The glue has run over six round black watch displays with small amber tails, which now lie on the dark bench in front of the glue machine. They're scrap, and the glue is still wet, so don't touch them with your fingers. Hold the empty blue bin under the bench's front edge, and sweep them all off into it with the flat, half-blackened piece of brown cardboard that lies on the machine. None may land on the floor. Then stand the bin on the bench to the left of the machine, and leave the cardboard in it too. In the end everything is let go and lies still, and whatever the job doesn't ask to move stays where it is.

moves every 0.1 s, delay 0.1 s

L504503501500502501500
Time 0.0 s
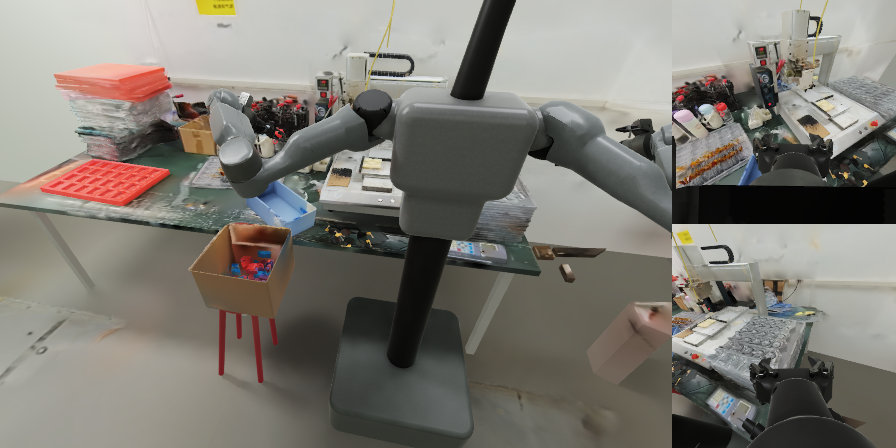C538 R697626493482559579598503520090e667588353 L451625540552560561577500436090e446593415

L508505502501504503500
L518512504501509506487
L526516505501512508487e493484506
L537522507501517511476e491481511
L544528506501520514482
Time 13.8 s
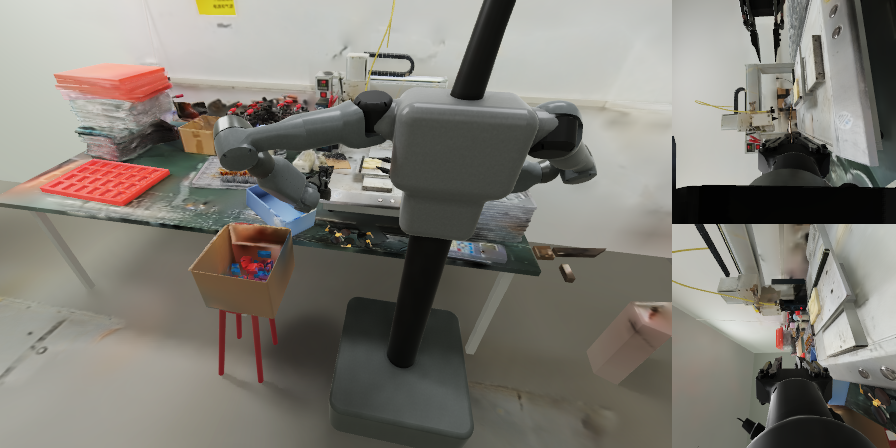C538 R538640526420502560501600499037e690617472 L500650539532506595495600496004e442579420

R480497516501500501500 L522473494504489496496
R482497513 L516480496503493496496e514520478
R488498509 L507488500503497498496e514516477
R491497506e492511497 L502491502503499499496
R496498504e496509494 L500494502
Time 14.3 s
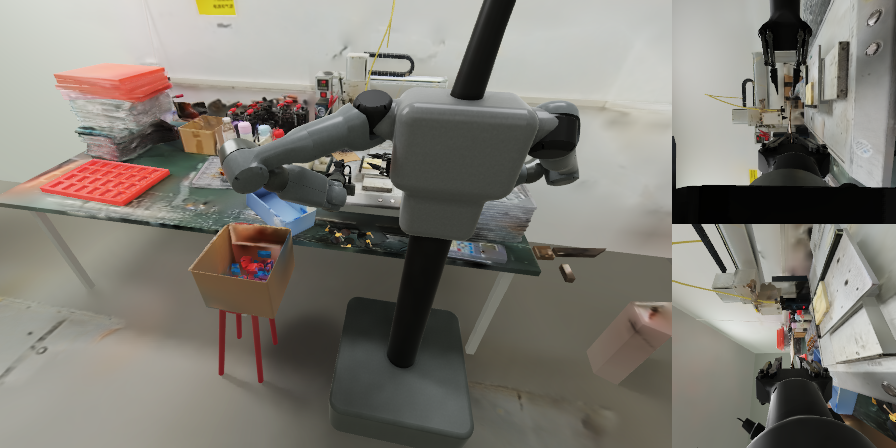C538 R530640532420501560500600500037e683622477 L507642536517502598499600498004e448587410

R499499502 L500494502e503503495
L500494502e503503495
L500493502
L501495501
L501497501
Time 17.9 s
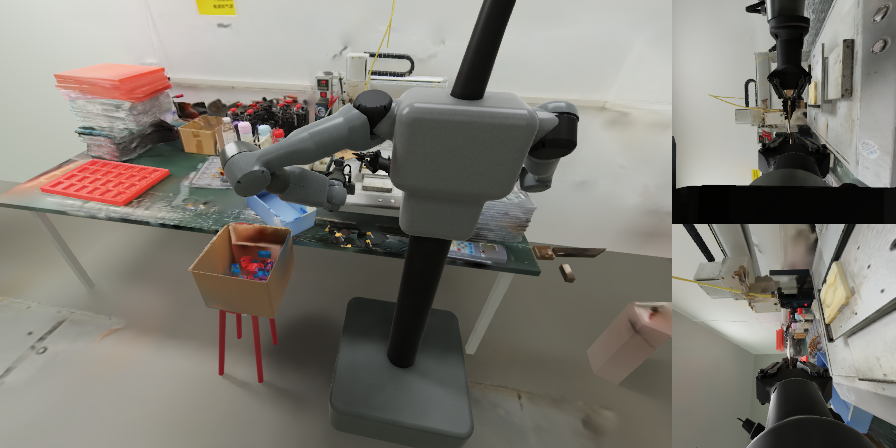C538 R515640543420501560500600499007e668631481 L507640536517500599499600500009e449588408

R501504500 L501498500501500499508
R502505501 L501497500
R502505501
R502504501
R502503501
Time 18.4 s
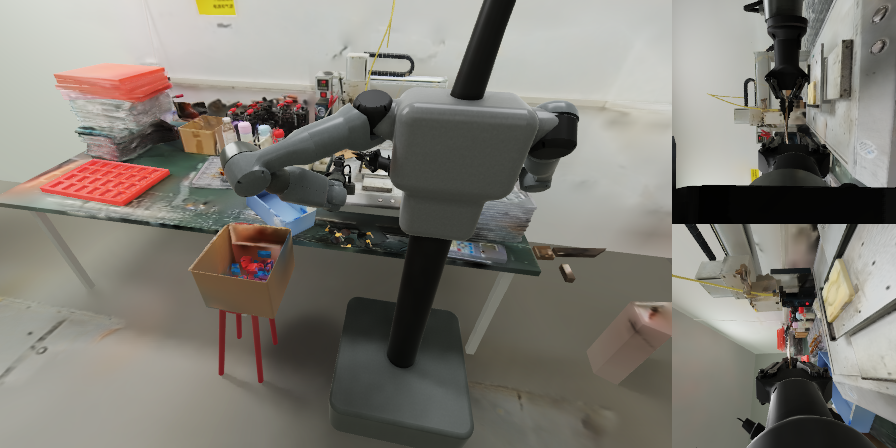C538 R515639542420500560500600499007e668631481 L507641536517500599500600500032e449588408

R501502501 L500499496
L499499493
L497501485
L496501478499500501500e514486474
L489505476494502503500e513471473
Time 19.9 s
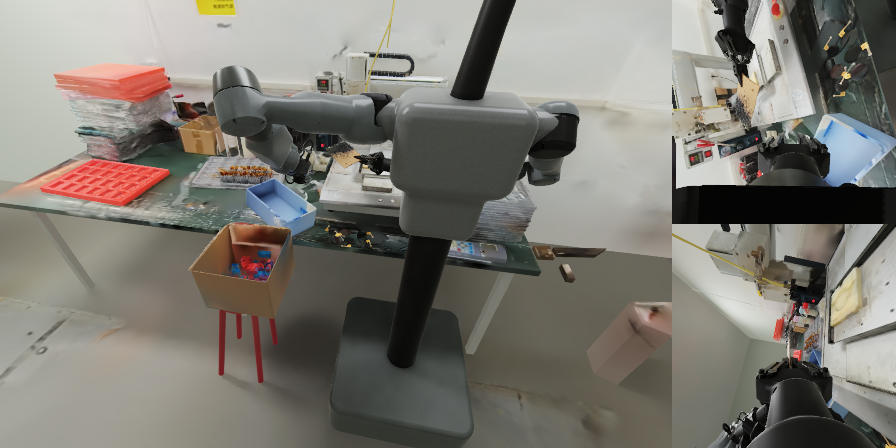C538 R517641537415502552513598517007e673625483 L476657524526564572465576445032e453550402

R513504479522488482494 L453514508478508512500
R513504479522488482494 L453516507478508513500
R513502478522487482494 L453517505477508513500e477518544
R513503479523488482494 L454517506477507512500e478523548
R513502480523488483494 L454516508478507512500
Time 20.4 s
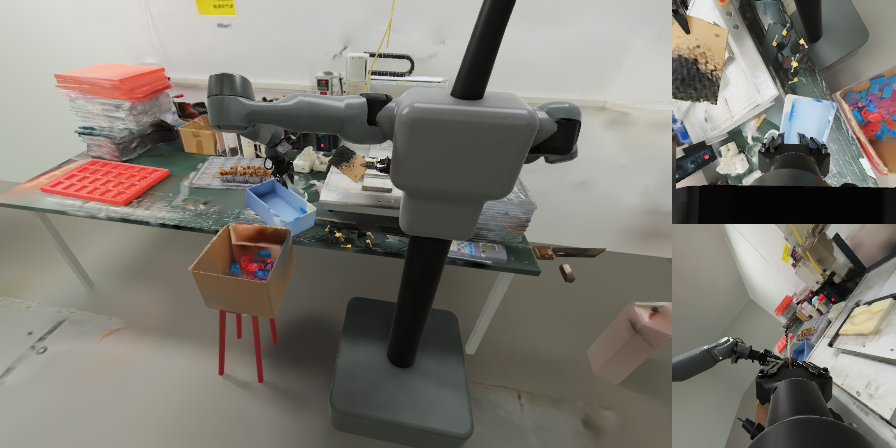C538 R523644524407515533534572560007e683606489 L452668524515595528440531427032e442557422

R512503478522487483494 L456518506479507511500
R513503479522488482494 L458521504480506510500
R512502479523488482494 L463523502483505509500e494524545
R511501478523487483494 L467524501486504508500e497521539
R511501479522487483494e501472506 L474523499490503505500
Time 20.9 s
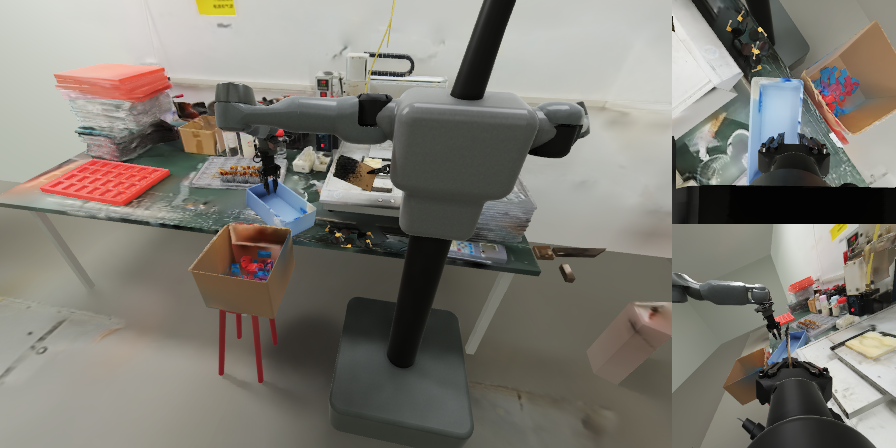C538 R529647513409534522534531589007e686589493 L432678525498600492428493431032e436567447

R511501478521487484494e498474507 L480520498493502503500
R508499481518489487494 L486514497495500503500
R506501484515491489494 L491510498497500502500
R503500488511494492494 L496505499
R502499491507496495494 L498502498e500507498
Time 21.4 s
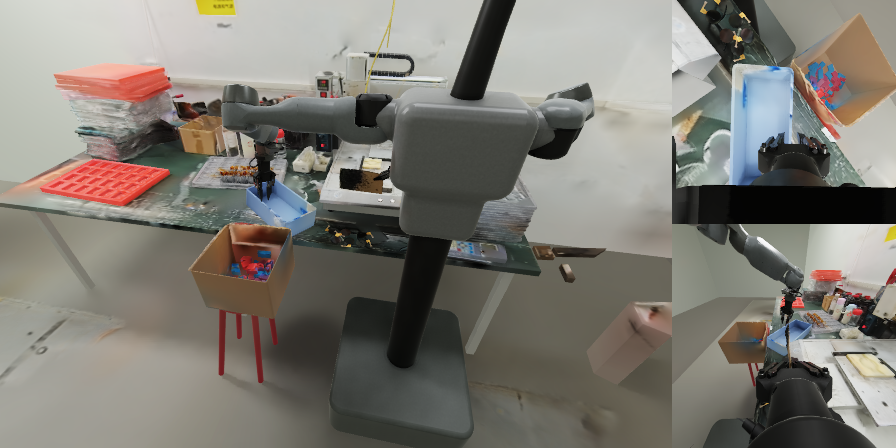C538 R535649505416550520519494598007e685578496 L425686525492598483427483434032e437571457

R500499495504498498494 Le500507497
hold
hold
hold
hold
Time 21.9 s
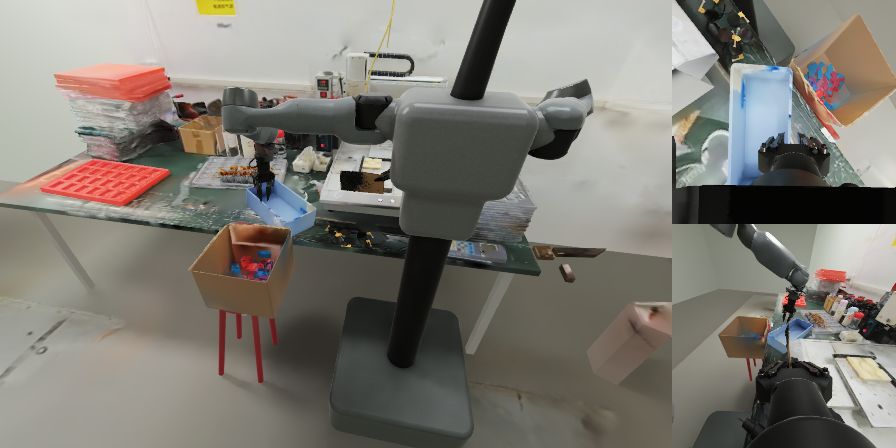C538 R535648503417552520517489598007e684575497 L425686525492598483427483434032e437572456

hold
hold
hold
hold
L499502500
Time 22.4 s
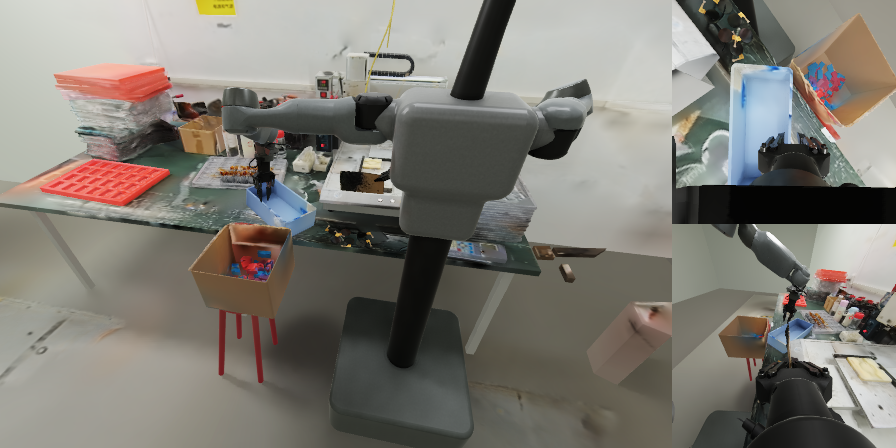C538 R535648503417552520517489598007e684576497 L425686525492598483427483434032e437572456

L499505500500501500500
L499511500501502501500
L499516499501503501500
L500521496
L499524496
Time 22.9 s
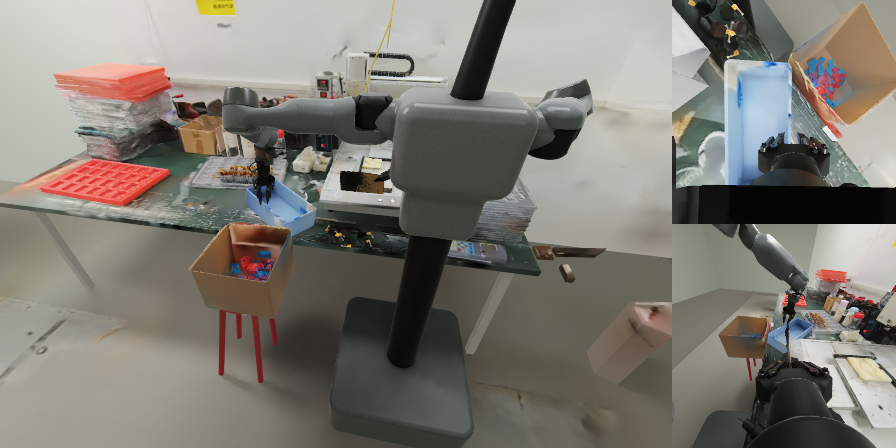C538 R535648503417552520517489598007e684576497 L424691525491598485425483436032e437572458

L498521496
L498517496
L499511498
L499507498
L500503500500501500468
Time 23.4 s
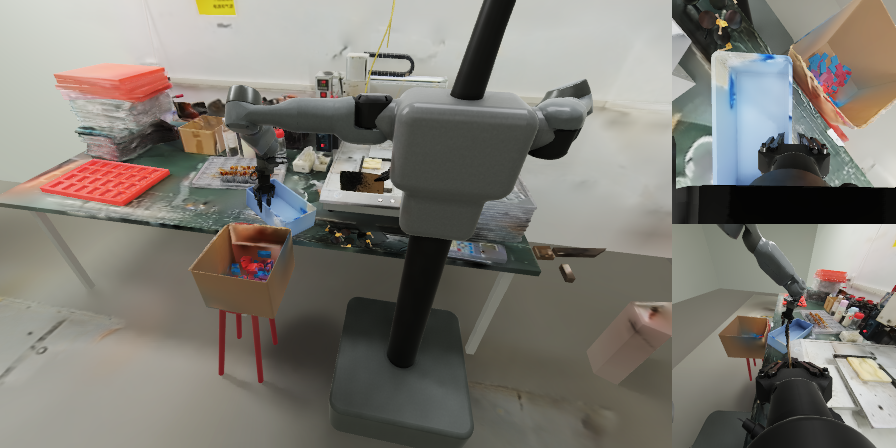C538 R535648503417552520517489598007e684576497 L423699523491598484425483436032e437573462

L500501500500501500467
L501501500500500500478
L501501500500500500494
L501500500500500500493
L501500500500500500493
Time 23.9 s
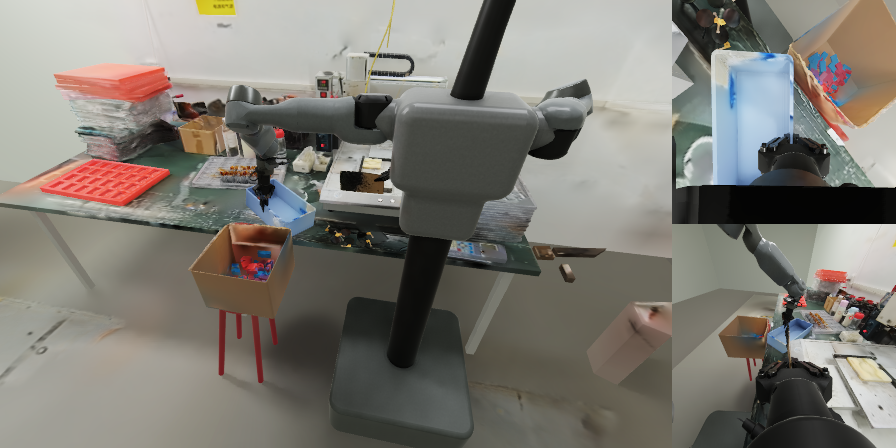C538 R535648503417552520517489598007e684576497 L423699523490598485425483437007e437573462

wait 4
L500498501
L498495501
L495487503500499500493
L492481505501497500493
L489471507502495500493
L487465505501493500493
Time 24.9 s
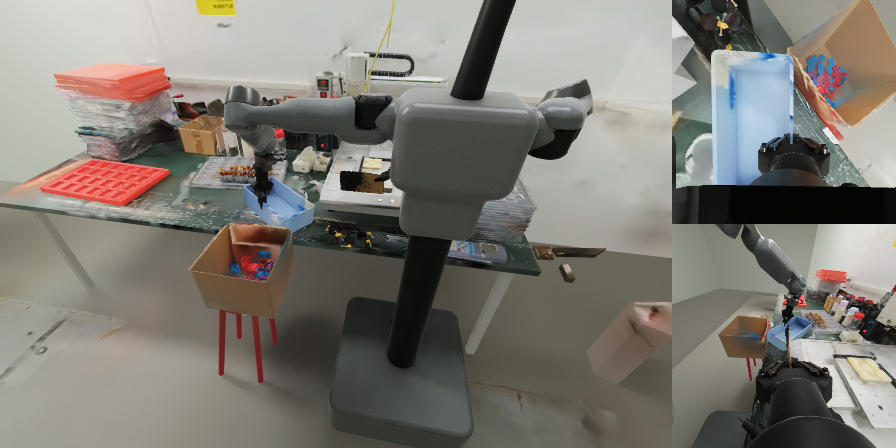C538 R535648503417552520517489598007e684576497 L421694523491598483426482435007e437572459

L488463499502490500493
L491465494502489500493
L494472479502486500493e500504466
L499479472502484500493e501504461
L503489457501483500493
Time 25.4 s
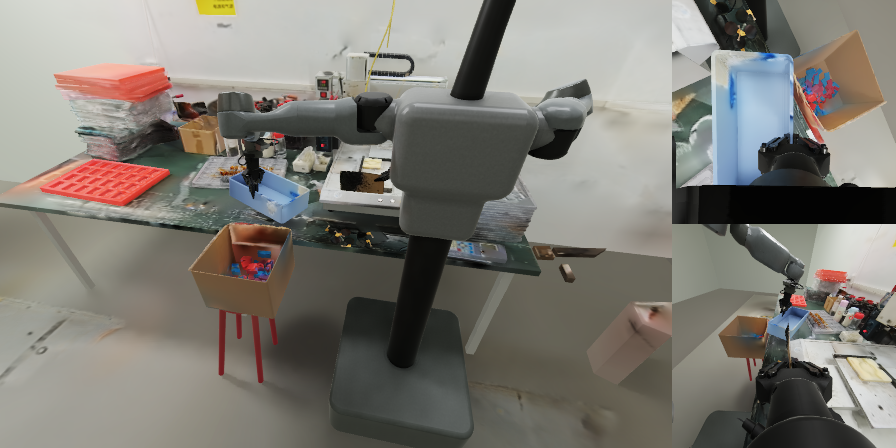C538 R535648503417552520517489598007e684576497 L416679516494598482442482421007e437572446

L505495451501482500493
L507499446501482499493
L508500446501482500493
L516500451500485500493
L524500457500487500493e514490463
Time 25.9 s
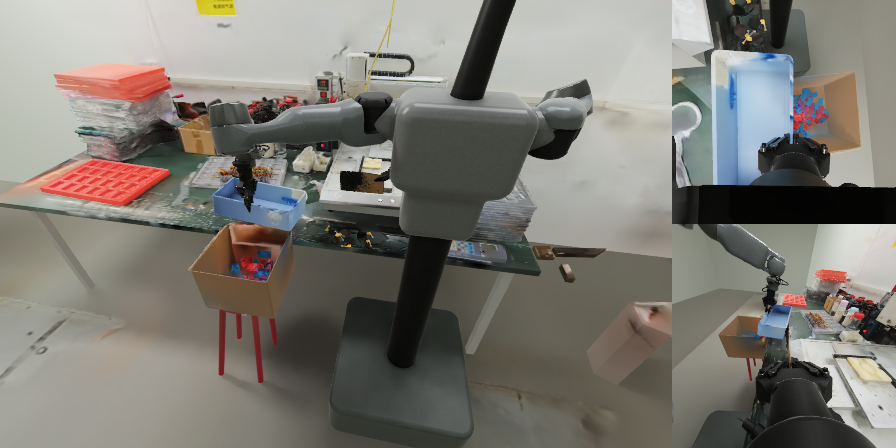C538 R535648503417552520517489598007e684576497 L419677489499598482471482406007e441571423

L536500470500492499493e512490471
L544500476499495500493
L555500486
L560500489
L562499492499502499493
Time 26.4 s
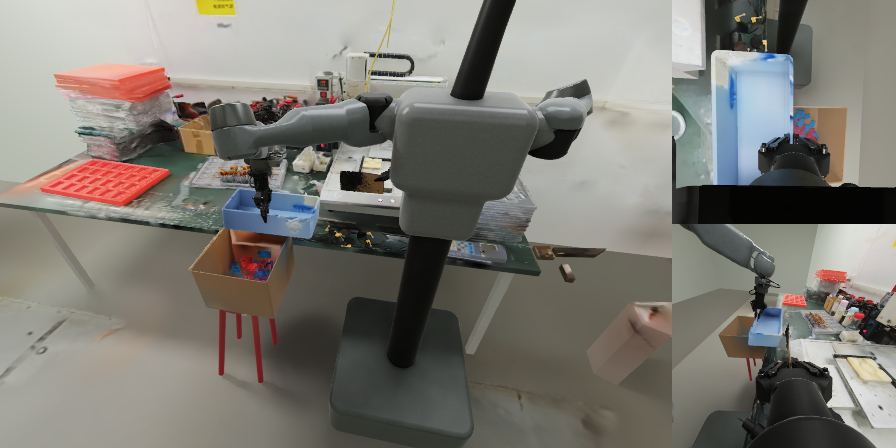C538 R535648503417552520517489598007e684576497 L439678475502598481484481403007e446568409

L562499491
L561500491499502500493
L562500491499501500493
L563499491498502500493
L562499491
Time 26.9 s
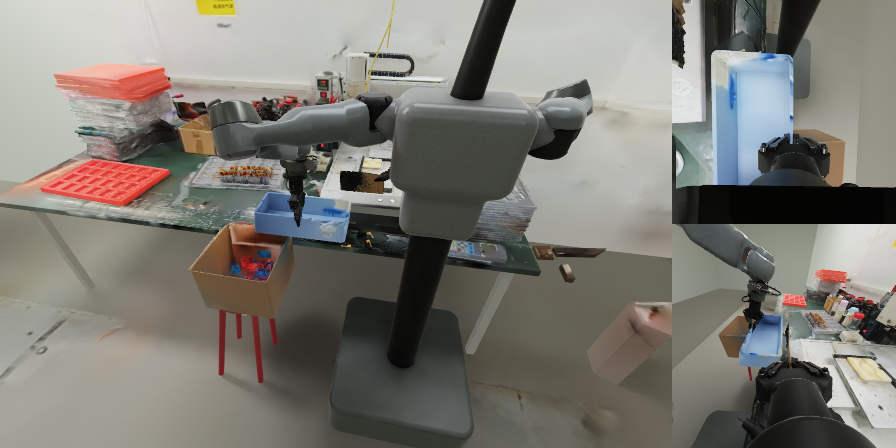C538 R535648503417552520517489598007e684576497 L470678470501598478484478404007e446567411

L561500491
L559501490499501499493
L549507486
L540513482
R498505499 L524520473501501499493
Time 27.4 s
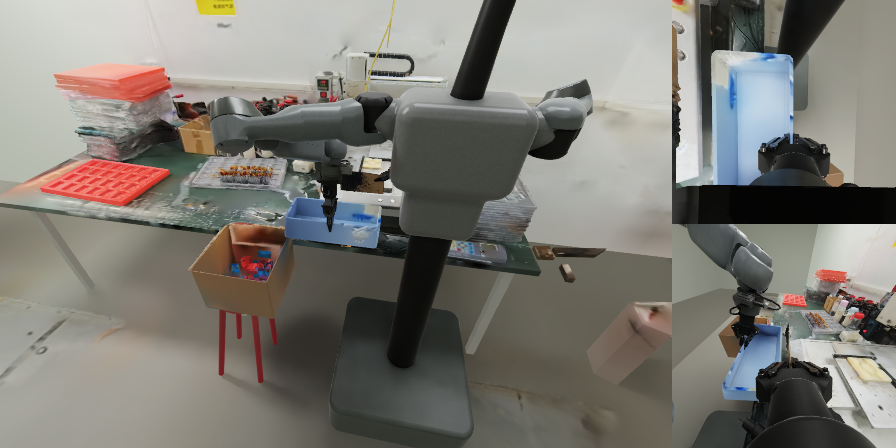C538 R535648503417552520517489598007e683576497 L497680464501597476484477404007e440570425

R497509499502499499494 L514524468502502499493e502504491
R494520497504499498494 L502525459501500500493e509500469
R492527496505500497494 L500524457502500499493
R489538492506499497494 L495525458501499499493
R487542491508499497494 L494527461500499499493e514497467
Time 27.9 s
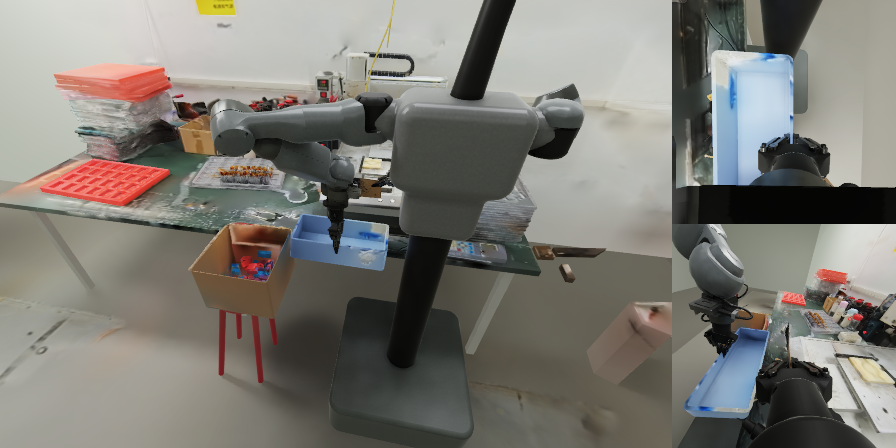C538 R532656503418552524516481597007e678581501 L501692447502598481482482403007e441570421

R486547489507499496494 L494534472e512515471
R485546487507499496494 L497540481501499500493
R487544491507499496494e476541501 L498547493
R489543491507499496494e481541495 L498552495
R494539497506500498494 L498553502e514549486
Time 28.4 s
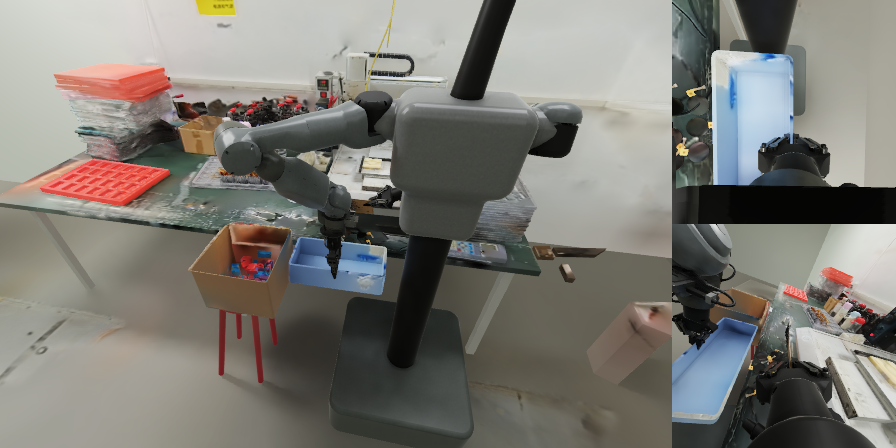C538 R526674501421552531514466593007e665596505 L500708436503598482482483403007e445577413

R496536498505499498494 L498550503e520547481
R500531502504499498494 L501541508
R500525502503500499494e501522489 L500532514
R501519502e506521487 L502519524
R503516501 L503510528e509526503
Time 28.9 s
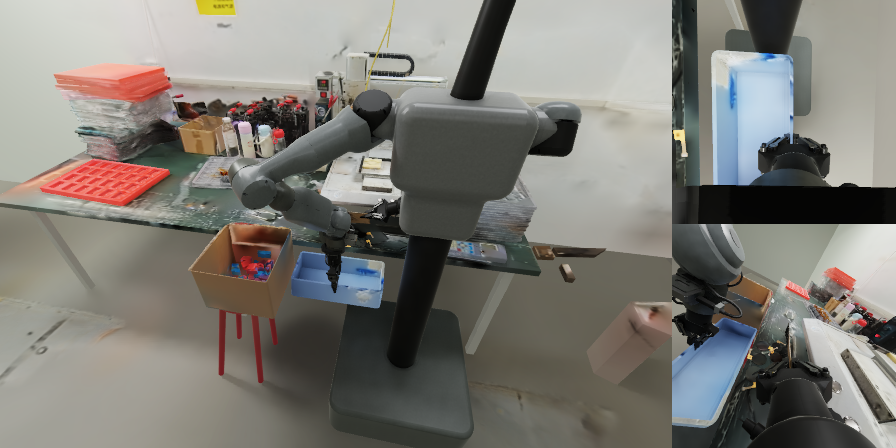C538 R524690501422551535512456589007e660609503 L500731440502598482482482403007e451598409

R503509503 L504504529e509522501
R502506502 L504501527
R502504500e506507493 L502500520
R502503500e507508492 L501500514
R502502501 L500500506
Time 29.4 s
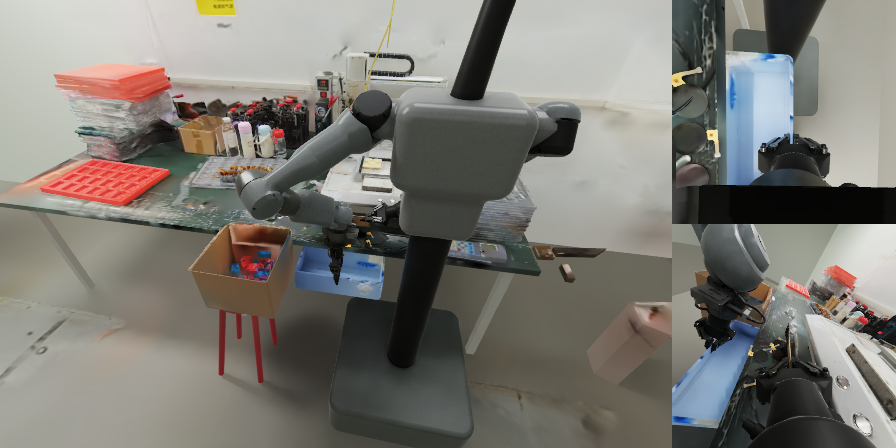C538 R524693502422551536512456589007e661613500 L502732451502598482482483403007e454607411

R502501502 L500500504e504504496
R502501501 Le504503496
R502501501 L500500502
L499500502
L499500502
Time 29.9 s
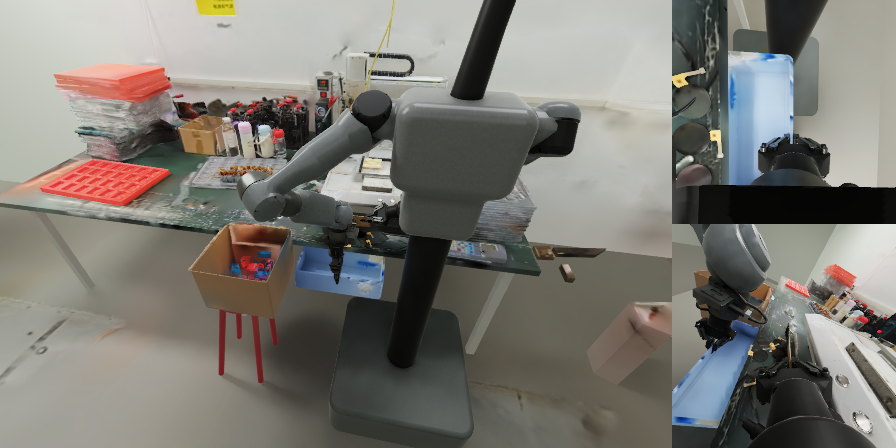C538 R525693502422551536513457589007e662614499 L502732451502598482482483403007e455608411

L499500502
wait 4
R499502500
R499504500
R499505499
R499505498
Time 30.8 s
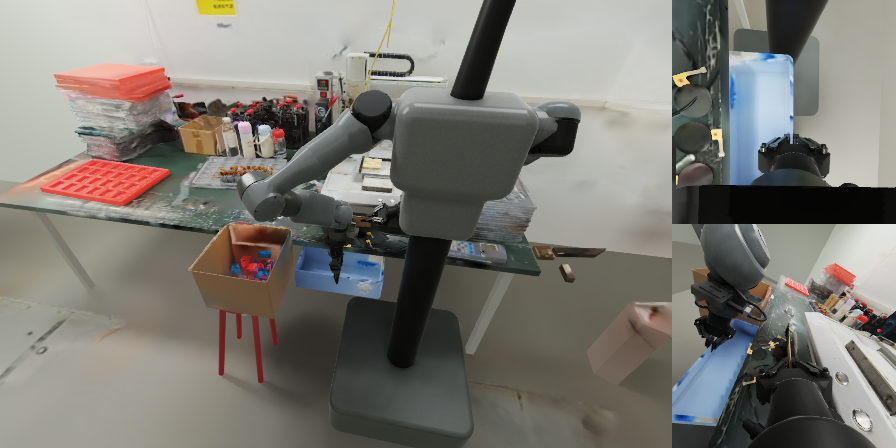C538 R525694503422552536513457589007e663614498 L502732452502598482482483403007e455608411

R499505498e503508493
R499505498e504509492
R500505499
R501505499
R501506500
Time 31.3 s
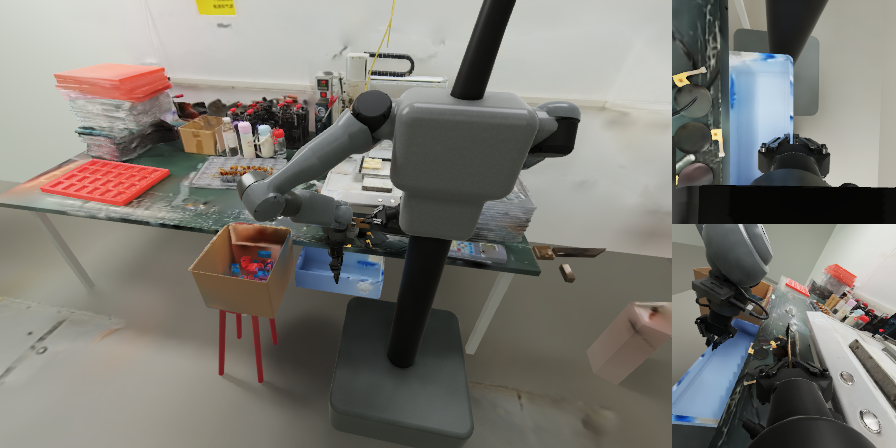C538 R524696502422551536513457589007e663617496 L502732452502598482482483403007e455608411

R501506500
R501506499e503507493
R501507499e503508492
R502508499
R500500500500500500494
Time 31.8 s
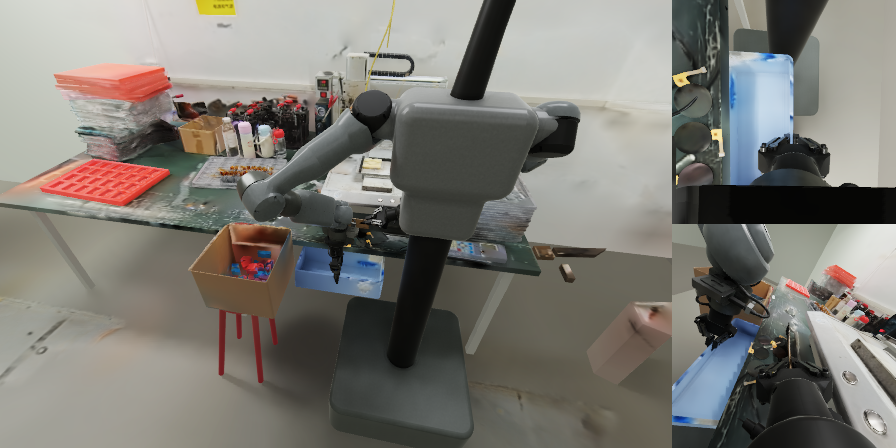C538 R524697502421550536513456589007e664618495 L502732452502598482482483403007e455608411

R500500500
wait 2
R501500499497500500494
R502499497493501499494
R502498493488501500494
R500497490485500502494
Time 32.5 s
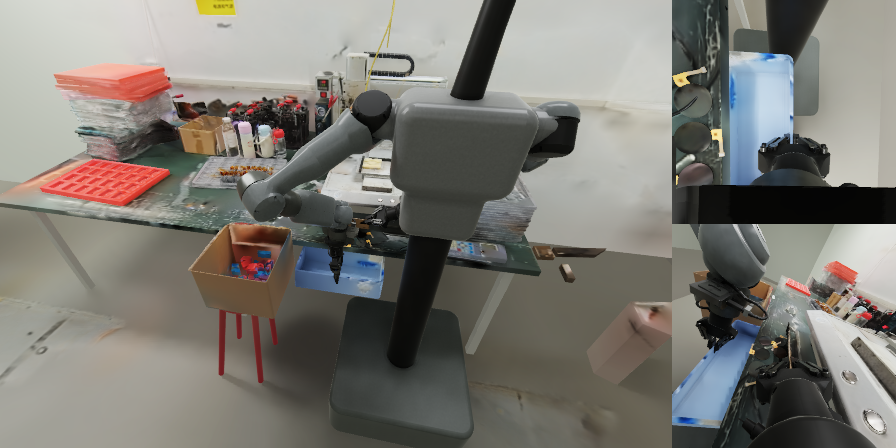C538 R524696501422553533513462592007e665618494 L502732452502598482482483403007e455608411

R499499490484500503494
R499499490483501503494e510501493
R499501487484500502494e509503493
R499501485485500502494
R499504484486500502494
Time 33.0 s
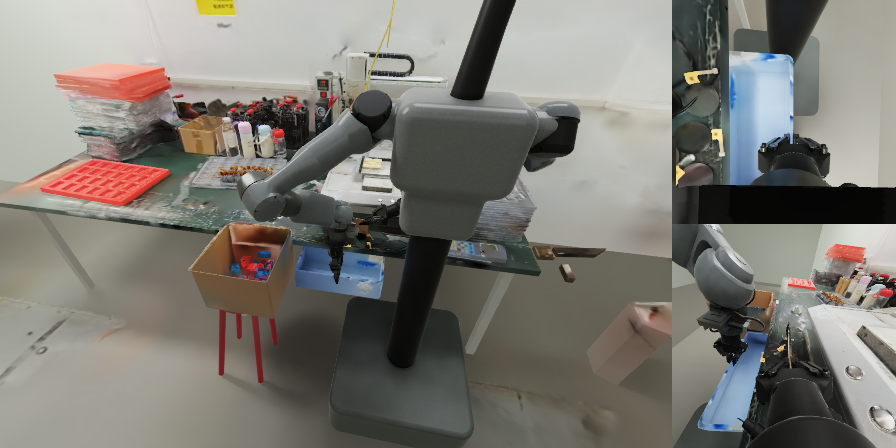C538 R523695497419556518515489598008e669617493 L502732452502598482482483403007e455608411

R499504482486499502493
R499504481487499501493
R499504478489498500493
R500504483493498500493
R499504483493498500493
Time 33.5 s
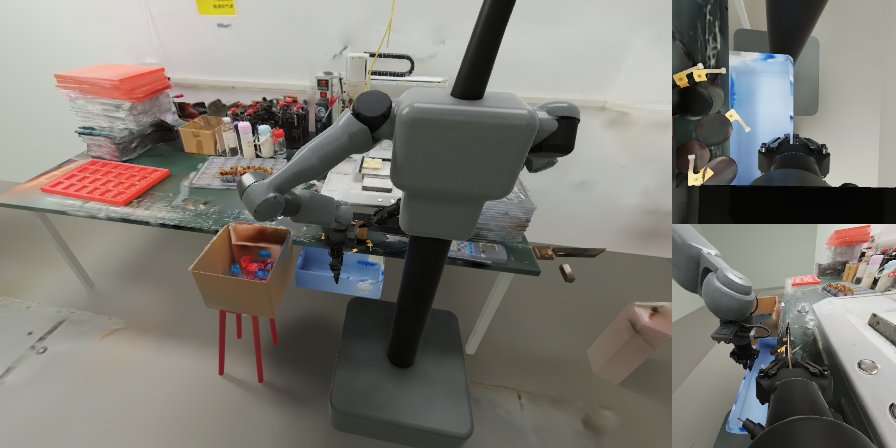C538 R522694491417555507514508599008e671617491 L502732452502598482482483403007e455608411

R499504481491499500493
R499504484493499500493
R499504483494499500493
R498506481493499500493
R499506482494498499493
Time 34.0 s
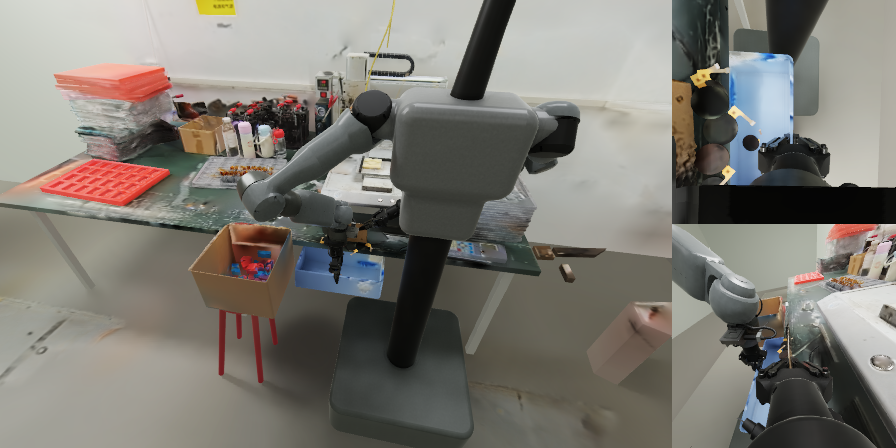C538 R521694486416554501513518598008e671618491 L502732452502598482482483403007e455608411

R499505481494498499493
R498504477492498499493
R499504479493498500493
R500499488495499500493
R501495496496499500493
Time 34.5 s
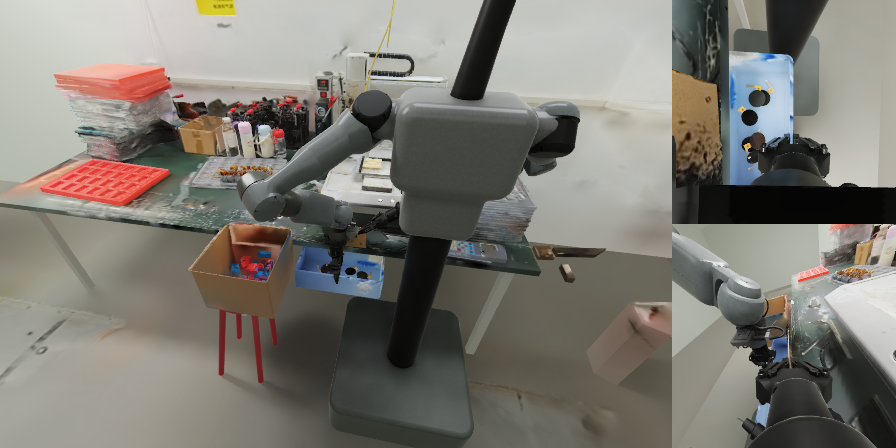C538 R520694480416554495511527596008e670619490 L502732452502598482482483403007e455608411

R504484517497500500493
R506474539500502500494
R505459542502504500494
R504449531501504500494
R501441518501504501494e513481502
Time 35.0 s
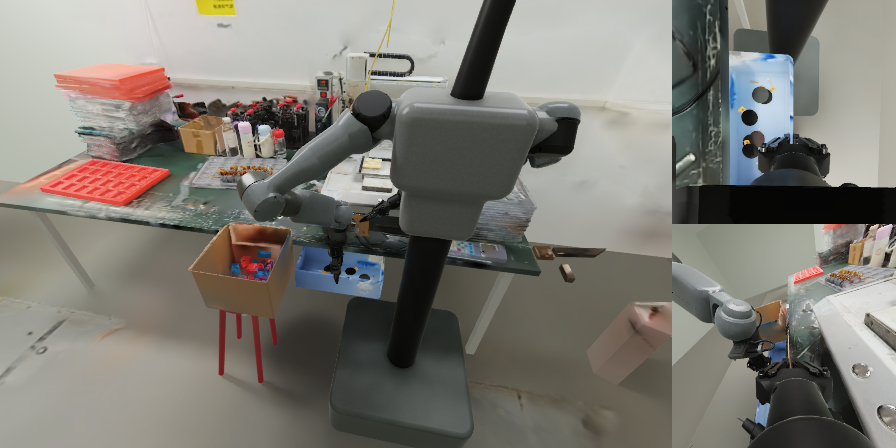C538 R523683490417555495514530594007e674613492 L502732452502598482482483403007e455608411

R501441514501504501494e512481502
R499462506
R499487505
hold
R501503500
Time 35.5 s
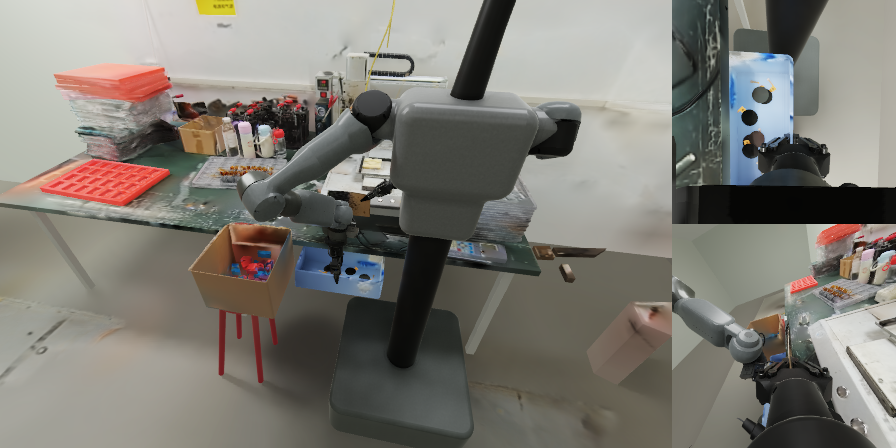C538 R523666494416554498517530594007e677606493 L502732452502598482482483403007e455608411

R500500500
R500500500
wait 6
L499500497
L499500493
L497500485
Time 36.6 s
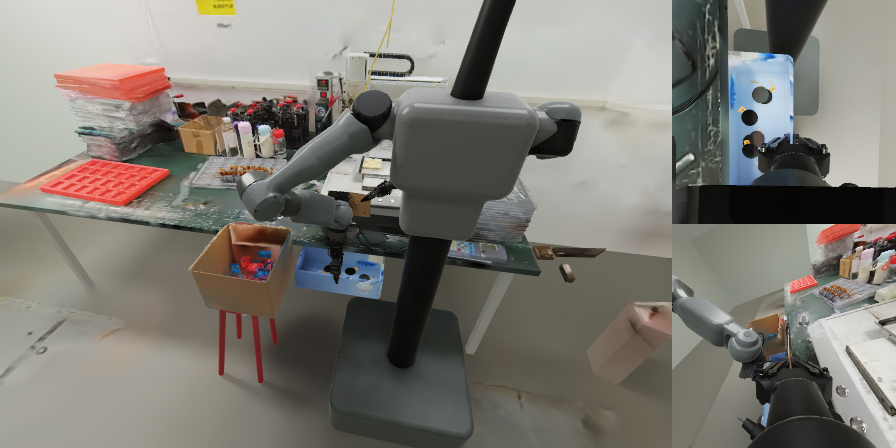C538 R523666494416554498517530594007e677606493 L501732451502598483482483403007e455607410

L497501480
Re498492505 L495496474e504485483
Re498491506 L495492471e504480481
L496480476499500500493
L497471482
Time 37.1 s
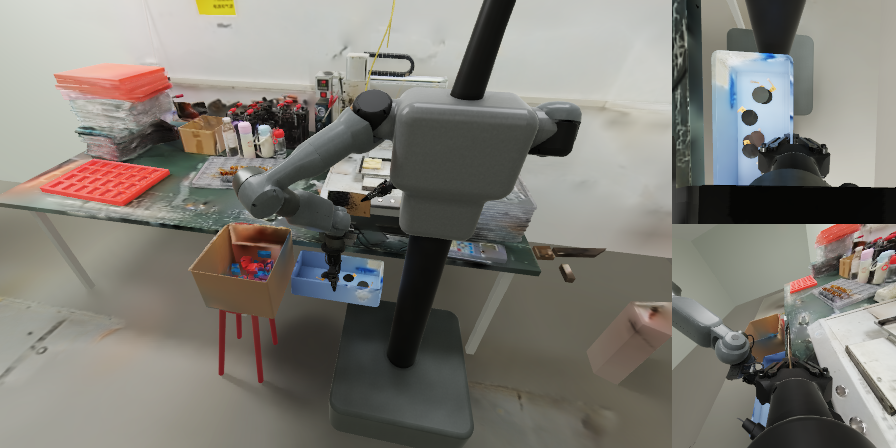C538 R523666495416554498517530594007e677605494 L499731441502598483482483403007e455600404

L499459493
L501451497
L503447502e499460490
L503447503e504460487
Re499494504 L504455511
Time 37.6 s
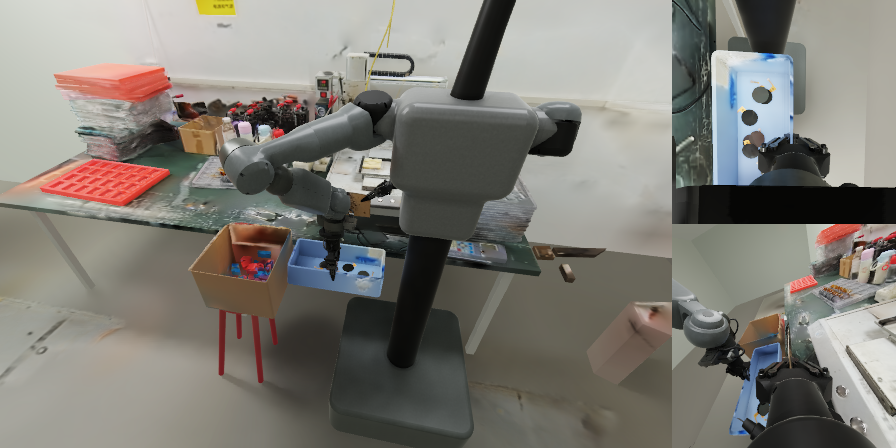C538 R523666494416554498517530594007e677604495 L498708437502598482482482403007e452581401

Re499494504 L505463519
L507476532
L508485540
R500502499 L509494551e486545532
R500504498 L510499554e484549544
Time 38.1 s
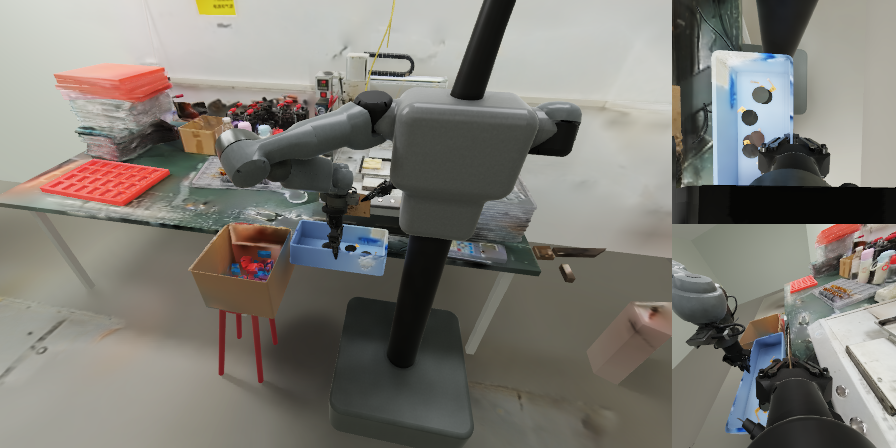C538 R523666494416554498517530594007e677603496 L501695449502598481482481403007e450581405

R499511495499500500494 L509502549
R498517493498500500494 L506502540
R498525489496500499494 L504502526
R497529486496500499494 L502502517e493506527
R497529485496500500494 L502501506e493499519
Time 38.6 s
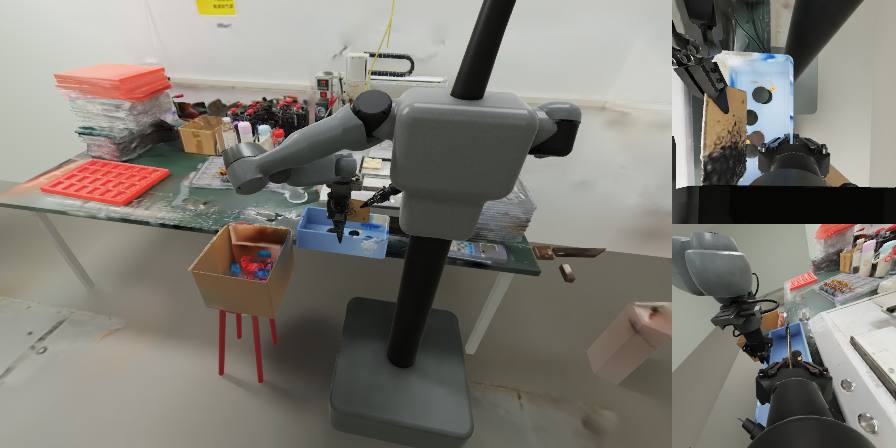C538 R522674492416554497518532593007e675607495 L505695469502598482482483403007e444596422

R498528485496500500494 L500500503
R499523489497500500494 L500500499
R498517491
R499510495498500500494
R499506496 Le497497508
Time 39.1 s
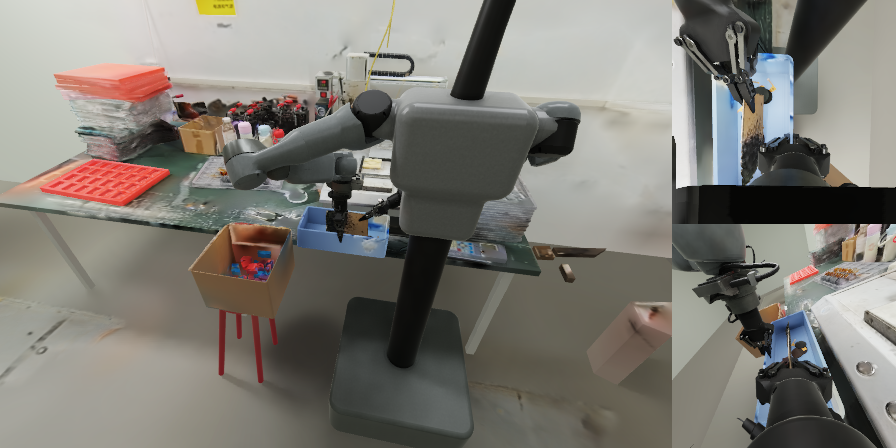C538 R521684487416554495518536591007e673612493 L505695470502598482482483403007e443595426

R499503498 Le497497508
R499501498
hold
hold
hold
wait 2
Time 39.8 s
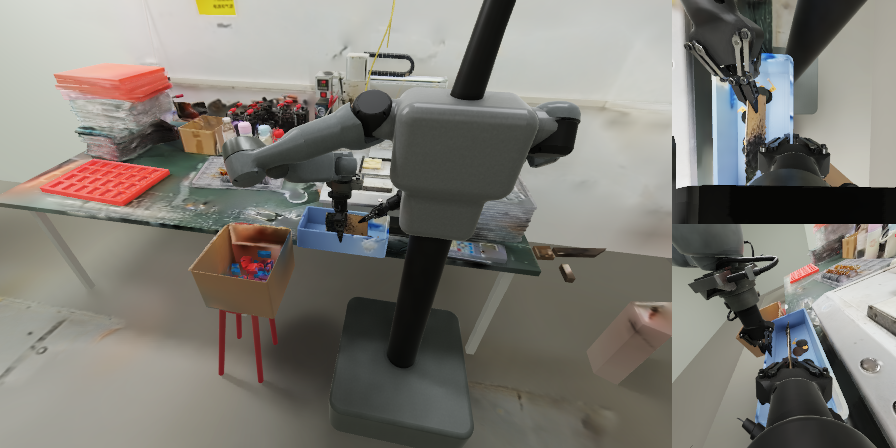C538 R521686487416554494518537591007e672613493 L505695470502598482482483403007e442594427

hold
R500500500500500500534
R500500500500500500534
R501500500500500500527
R501500500500500500509
